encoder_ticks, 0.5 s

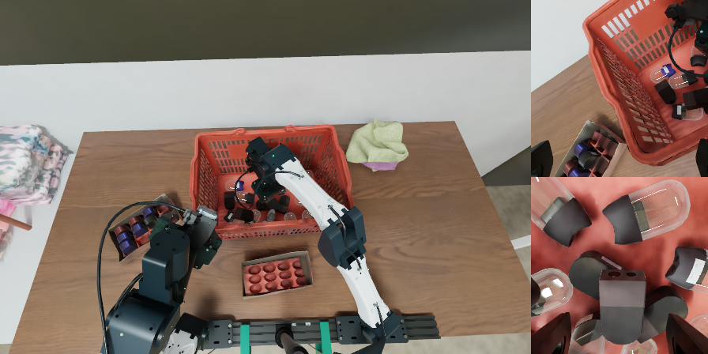R joints 35 140 135 -78 -1 1, 411 34 100, 8 7 -99, 55 -83 -2, 58. L joints -20 46 69 -58 -15 20, 235 215 340, 83 -1 -56, -30 -85 -43, 88. Camera 46 59 916, 46 -2 -89, -3 -100 0
2444,3645,3587,1156,2039,2056,58,1819,2575,2837,1386,1880,2281,88

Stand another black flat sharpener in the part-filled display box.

2445,3723,3601,1166,2051,2055,59,1819,2575,2837,1386,1880,2281,88
